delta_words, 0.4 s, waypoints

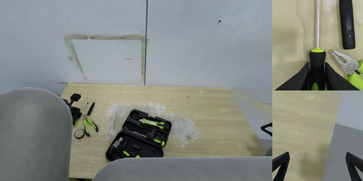R 594 551 296, -10 82 57, 98 -1 17, 89. L -364 677 446, 10 94 33, 96 0 -28, 24. Base. Camera 699, -1 72 69, 100 2 0

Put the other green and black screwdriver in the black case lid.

L right 13 up 69 away 3 tipaway 1 cw 6 tipleft 1 close 24 B500500500
